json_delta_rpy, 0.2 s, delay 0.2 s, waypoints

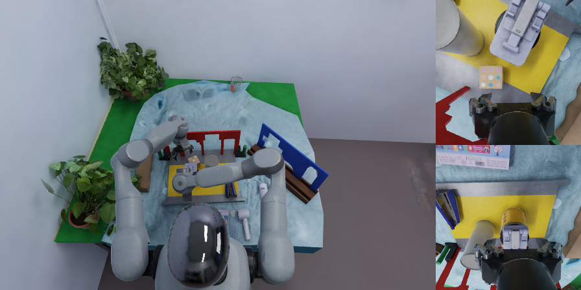R 462 107 177, 50 4 -87, -8 100 0, 88. L 625 167 104, 0 1 -100, -52 85 0, 87. Camera -132 -40 1397, 55 1 -84, 2 -100 1

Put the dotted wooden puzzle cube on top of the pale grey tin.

{"right": {"position": {"x": -5.8, "y": -1.7, "z": 10.6}, "rotation": {"roll": 0.1, "pitch": -0.2, "yaw": -0.1}}, "left": {"position": {"x": -1.9, "y": -56.6, "z": -9.1}, "rotation": {"roll": -0.1, "pitch": 0.2, "yaw": -0.2}}}
